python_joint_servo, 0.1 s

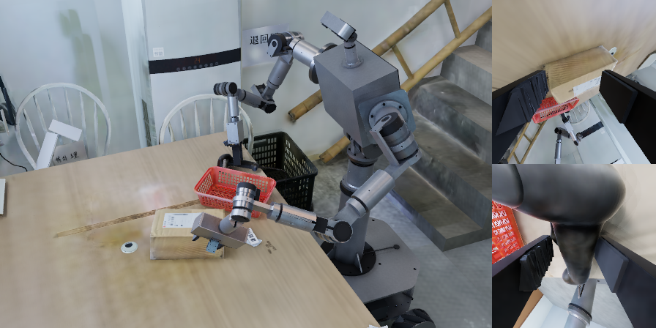R joints 122 -78 -72 -109 45 111 54, 295 -242 35, 6 42 -90, -45 -80 -40, 51. L joints 14 57 -78 -57 -73 88 -86, 586 314 167, 15 -62 -77, 84 -33 43, 65. Camera 883 1474 1259, -28 -78 -56, -94 34 0
right.servo_j([2.133, -1.361, -1.256, -1.898, 0.790, 1.945, 0.948])
right.gripper.move(0.051)
left.servo_j([0.238, 1.001, -1.362, -1.002, -1.278, 1.541, -1.507])
left.gripper.move(0.065)

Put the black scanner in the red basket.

right.servo_j([2.203, -1.351, -1.234, -1.940, 0.817, 2.050, 1.003])
right.gripper.move(0.044)
left.servo_j([0.251, 1.005, -1.359, -1.024, -1.265, 1.526, -1.533])
